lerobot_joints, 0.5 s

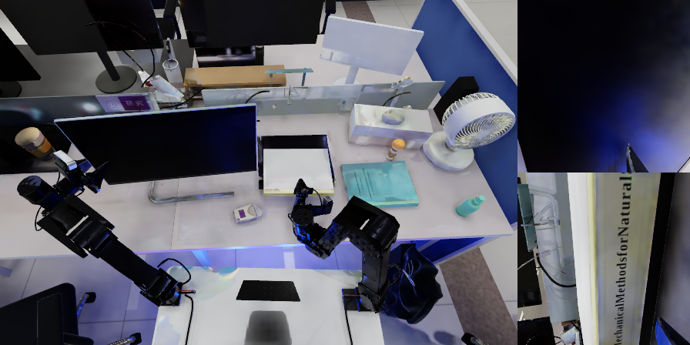R joints 48 109 25 68 47 101, 340 -107 77, 98 1 -22, -22 -1 -98, 85. L joints 58 109 63 44 93 2, 354 538 219, 83 -56 -3, -56 -83 1, 46. Camera -129 20 957, 52 2 -85, 3 -100 -1
{"right_j1.pos": 47.7, "right_j2.pos": 108.7, "right_j3.pos": 25.2, "right_j4.pos": 68.3, "right_j5.pos": 46.9, "right_j6.pos": 100.9, "right_grip.pos": 96, "left_j1.pos": 57.6, "left_j2.pos": 109.5, "left_j3.pos": 63.5, "left_j4.pos": 44.5, "left_j5.pos": 92.5, "left_j6.pos": 1.7, "left_grip.pos": 53}

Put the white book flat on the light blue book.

{"right_j1.pos": 42.2, "right_j2.pos": 113.8, "right_j3.pos": 31.2, "right_j4.pos": 69.0, "right_j5.pos": 40.6, "right_j6.pos": 98.8, "right_grip.pos": 49, "left_j1.pos": 57.2, "left_j2.pos": 109.9, "left_j3.pos": 63.1, "left_j4.pos": 44.1, "left_j5.pos": 92.7, "left_j6.pos": 1.4, "left_grip.pos": 1}
